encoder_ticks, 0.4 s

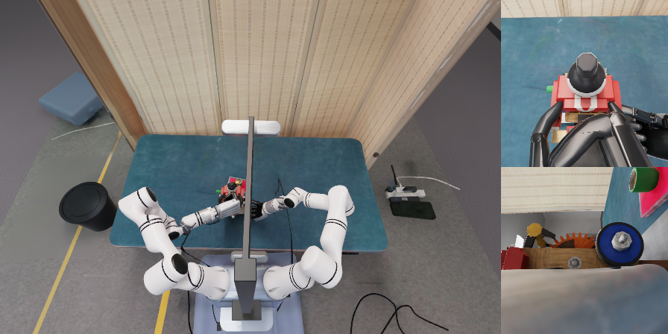R joints 63 -82 28 -84 105 23 -34, 393 18 131, 68 73 1, 0 1 -100, 47, tips -27 90 128, -43 128 148, -35 73 84, -48 74 69, -61 80 56. L joints -68 -72 18 -109 87 74 100, 379 70 235, 68 -3 -73, -5 -100 0, 61, tips 32 82 125, 52 136 140, 44 73 82, 57 75 69, 70 80 55. Camera -156 -2 1303, 54 -1 -84, -1 -100 1
2764,1111,2364,1090,3244,2309,1656,47,-27,90,128,-43,128,148,-35,73,84,-48,74,69,-61,80,56,1280,1228,2255,805,3041,2886,3184,61,32,82,125,52,136,140,44,73,82,57,75,69,70,80,55

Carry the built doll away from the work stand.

2765,1111,2363,1089,3246,2309,1656,0,-27,90,128,-43,127,148,-35,73,84,-48,74,69,-61,80,56,1293,1207,2250,833,3046,2902,3199,16,33,82,125,52,136,140,44,73,82,57,75,69,70,80,55
